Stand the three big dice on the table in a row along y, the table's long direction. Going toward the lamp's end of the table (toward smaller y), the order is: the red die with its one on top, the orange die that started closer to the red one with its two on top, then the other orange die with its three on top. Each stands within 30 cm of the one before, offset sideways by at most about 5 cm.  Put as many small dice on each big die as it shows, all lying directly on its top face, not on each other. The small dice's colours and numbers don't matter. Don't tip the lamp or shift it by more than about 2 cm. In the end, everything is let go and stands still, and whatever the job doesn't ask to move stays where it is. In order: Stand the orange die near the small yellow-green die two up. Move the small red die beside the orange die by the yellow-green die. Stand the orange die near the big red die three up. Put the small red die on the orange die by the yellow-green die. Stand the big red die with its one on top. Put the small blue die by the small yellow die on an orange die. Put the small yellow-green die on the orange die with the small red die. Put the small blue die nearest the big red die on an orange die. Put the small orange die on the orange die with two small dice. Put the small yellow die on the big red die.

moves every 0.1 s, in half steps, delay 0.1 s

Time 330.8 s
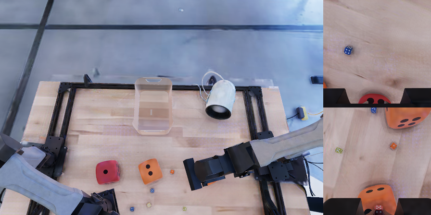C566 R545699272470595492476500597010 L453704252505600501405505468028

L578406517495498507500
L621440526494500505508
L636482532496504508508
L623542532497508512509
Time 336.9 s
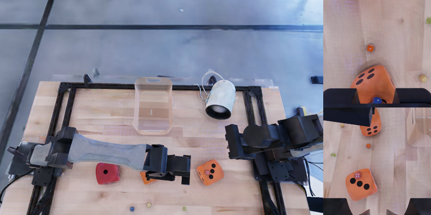C566 R561680287444583496494500600027 L492702273509600498489499401013

L500490503
L496496501
L496498501
L494498499
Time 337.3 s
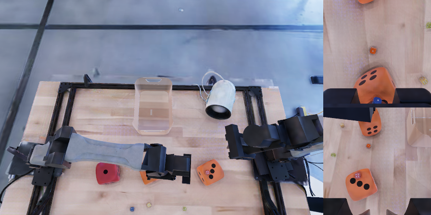C566 R561680287444583496494500600027 L492700274511599500490501400013

L494498499
L494498499
L494498499
L496498501
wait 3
L497504500
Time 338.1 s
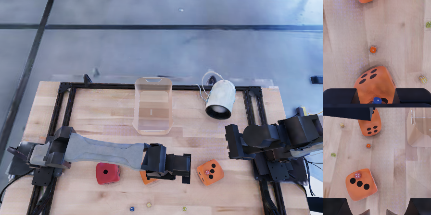C566 R561680287444583496494500600027 L492700274511599500490501400013

L499504498
L500504500
L500504500
L500504500498500501514
L499504498498500501510
L499504498498502501509
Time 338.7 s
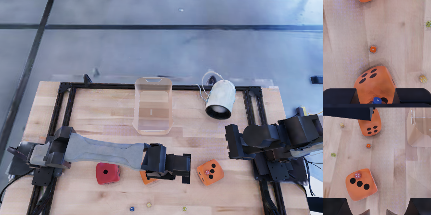C566 R561680287444583496494500600027 L492700274510599500490501400021

L500504497500502500495
L499504498
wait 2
L500490500
L500476500
L500446500
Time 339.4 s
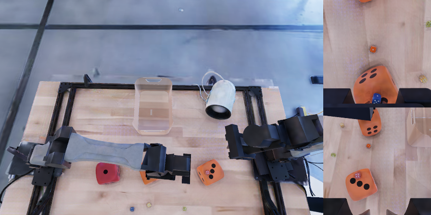C566 R561680287444583496494500600027 L492699274510599500490501400021

L500420500
L484434480500500500500
L460466460499498506500
R481502477500484497500 L426508424499496508506
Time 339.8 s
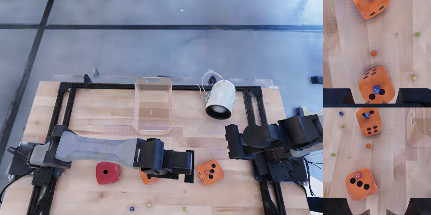C566 R561680287444583496494500600027 L495687273517599499490501400021

R462504453501470494500 L414512392498494501506
R434512417501446492500 L424516379499490486509
R405508391501430494500 L455522377496488470506
R383506376498420501507 L475550392494484464510
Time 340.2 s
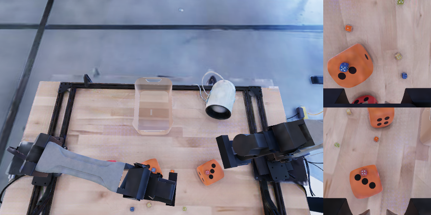C566 R559686281456589492479499598027 L477692257507600500487501401031

R375506370495416507507 L488574405494480464506
R376516368493414508508 L503592423494480467508
R382528369495414507500 L516596436492480465500
R391544374497412505507 L532584454491482463500
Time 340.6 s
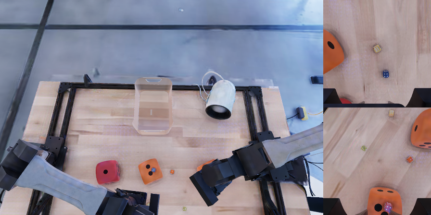C566 R544693264470593479442500581036 L467706244514599501490502400041

R397556378498410504500 L543572468491482463500
R409566393498410504505 L550552476492486468500
R421574405501410504500 L549542481494490474500
R445570429501416504500 L539534484495492481500
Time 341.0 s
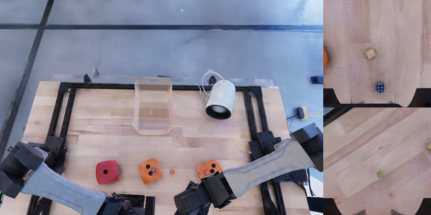C566 R531706249486595473413502550043 L468717240524597500496501400043

R462566443501424504500 L525534490498494488500
R477550459498444504500 L512532496501496494500
R482538465495462504500 L504530499
R483522470494476505500 L500526500
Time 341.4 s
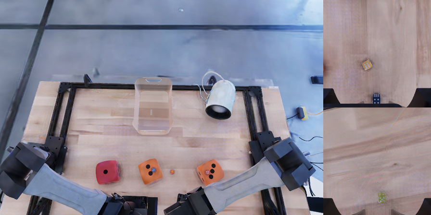C566 R527718244497596474402502519043 L472718239530595498497499400043

R481512469492486506500 L498526501
R479504468489490506500 L498526501
R479502468489494506500 L498522501
R481500469489494506500 L500514500
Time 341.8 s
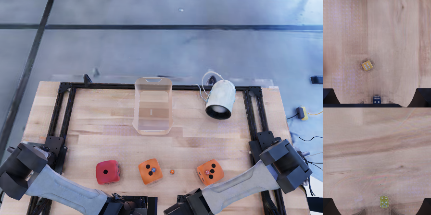C566 R527721244499597474401503513043 L472720239530595499498500400043

R479500471489496506500 L502504499
R481498469489496506500
R481500469489496506500
R482498474491496505500
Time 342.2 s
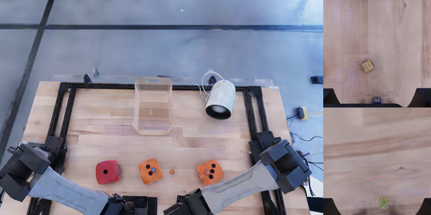C566 R527721243499596473401502512043 L472722239531595500498500400043

R487496480494498505500
R491496489
R497498497
hold
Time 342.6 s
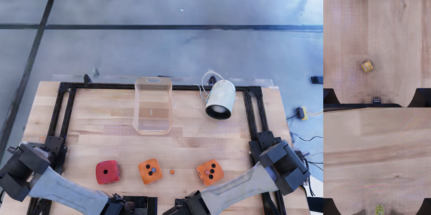C566 R525721240497595470401500511043 L472722239531595500499500400043

hold
hold
R501498502500500500464
R501498502500500500464
R501500502500500500477
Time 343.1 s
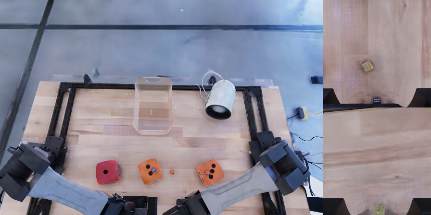C566 R525721240497595470401500511021 L472722239531595500499500400043

hold
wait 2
R501498502500500500505
R501496502
R502472506 L497498500500500500464
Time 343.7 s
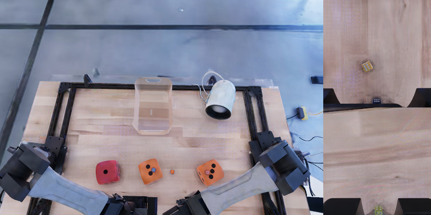C566 R525721240497595470401500511011 L472722239531595500499500400043

R502448509 L497498500500500500464
R503420510500516500500 L500496500500500500477
R506396513500532500500 L502494499
R525366531500556500500 L499470498
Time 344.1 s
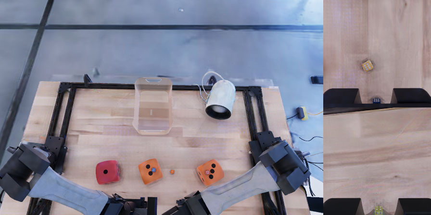C566 R525718239497595470401501512011 L472722239530595500498500400011

R540348550500574500500 L494444499
R568360579503586497500 L497414503498500501504
R591388601505594493500 L505382503497502497500
R617436627507598487500 L527352527495504494500
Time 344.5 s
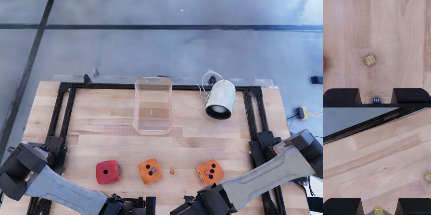C566 R528696242483593467409497541011 L470718240528596501498502400011

R626468635509600482500 L536336558495506494500
R621494629507600484500 L544358603499508498500
R614504619506600488500 L549384640500508503500
R585524593505592491500 L542432651502512506500
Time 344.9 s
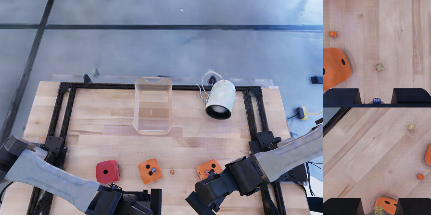C566 R544690259475594477435501576011 L478697248533594500499500400011

R562538571505584493500 L535462643501518507500
R531544542505560496500 L525498605499522506500
R513544526503542500500 L523522574498522504500
R495526517502528506500 L516540533497520505500
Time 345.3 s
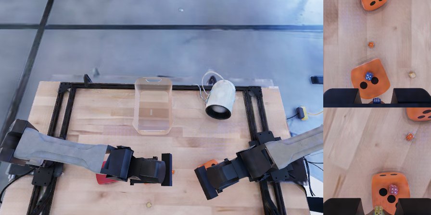C566 R555696268475596488465503594011 L484692271532595501498502400011

R490518513502520509500 L514552512495514504500
R491510515503514507500 L513548500496512501500
R497508515504512505500 L513540500496508498500
R500506516504510502500 L516524500495506497500
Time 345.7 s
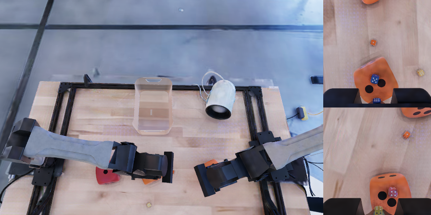C566 R554698268472595489471503596011 L484697273529596500492502400011

R501506517504510502500 L518514501496504495500
R504506517504510502500 L518512501495504497500
R504506517506510501500 L516512500495504497500
R504504515506508501500 L514512502
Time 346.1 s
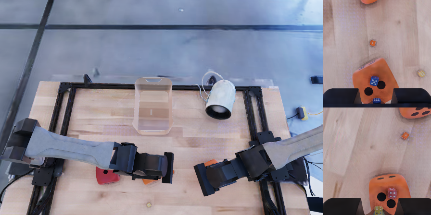C566 R554699268472595490472502596010 L484698273529596499491502400011

R500498510 L512512503
R502498506 L511512504
R503498503 L507508505
L503504503
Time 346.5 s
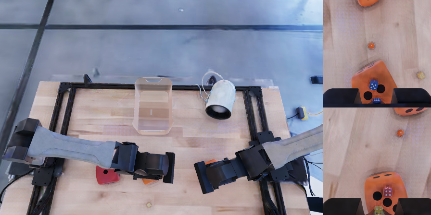C566 R554699270471596493475500597010 L486700273530595497490500401011

R499496498
hold
hold
hold
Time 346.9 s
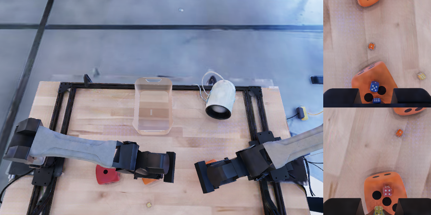C566 R554699270471595493475500597010 L486700273530595497490500401011

L498498501501498502514
L498498501501498502512
L498498501501498502508
hold
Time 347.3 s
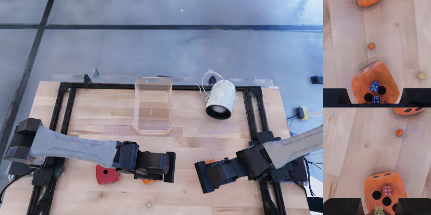C566 R554699270471595493475500597010 L486700273530595497490500401024

hold
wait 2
L498484501
L498470501
R500498500498498501514 L500440500
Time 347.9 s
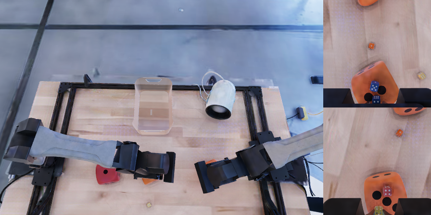C566 R554699270471595493475500597010 L486700273530595497490500401022

R500498500498498501513 L500416500
R500484500498498501509 L499424473502514499500
R500472500 L492444448501530502500
R500442500 L486490409502552506508
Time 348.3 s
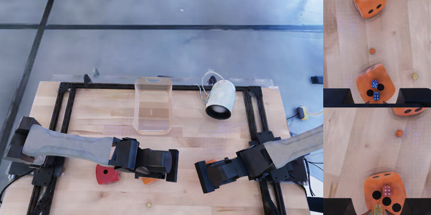C566 R554699270470595493475500597022 L489689273533594496488500401022

R503420500 L485524373502572506508
R482438507500508503500 L489568365502582506511
R463468512498518504500 L494592374501586504506
R433520518499534508508 L506606405499586498511
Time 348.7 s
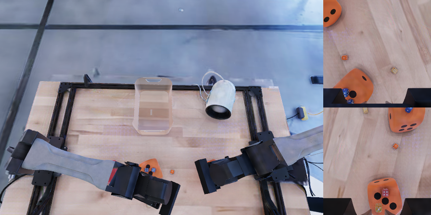C566 R549687269464593491476500597022 L486694255526596489457501410034

R400552519498544514508 L511616430496588495506
R370578514499552524510 L514608453495582494505
R352586514500556536506 L518596462492576491500
R358588511503558542510 L523568468491556489500
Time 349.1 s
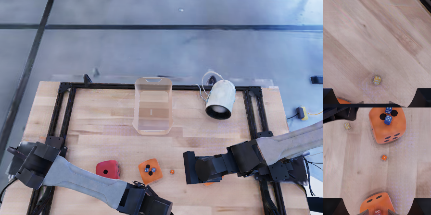C566 R537694272458591498496500600034 L485712247515597481426499433043

R370596514504560543506 L522550470490540488500
R402596515506556539506 L519532472491526489500
R423590513506552536500 L513524474492518491500
R446574510504538527500 L508516478495512494500
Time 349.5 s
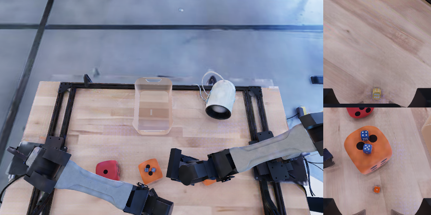C566 R520707274444582514522499597043 L487719246514596477416499446043

R460562504503524520500 L502512480496510495500
R473552501501514514500 L501510482496508495500
R484548503502510509500 L499510483496508498500
R497546503503506503500 L499510483496508498500
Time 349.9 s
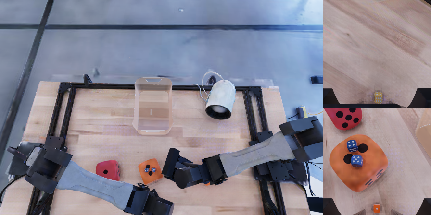C566 R513714275438576521534501594043 L488720245515596476415500448043

R503546503 L497508484496508498500
R507544502 L497508484496506498500
R510544502503502495500 L497506490
R512542503503502495500 L501502494
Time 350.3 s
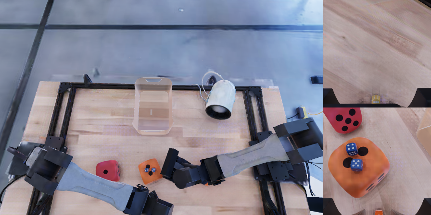C566 R511715275436574522535502594043 L488721244515595474413500450043

R515540503502502493500
R515538503503502495500
R517538505502502493500
R517538505502502493500
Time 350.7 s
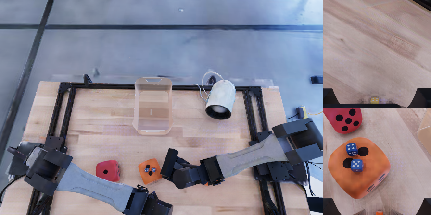C566 R510716275436573522535502594043 L488722243515595473413500451043

R518538503504502492500
R518534503504502492500
R511520501
R503504497
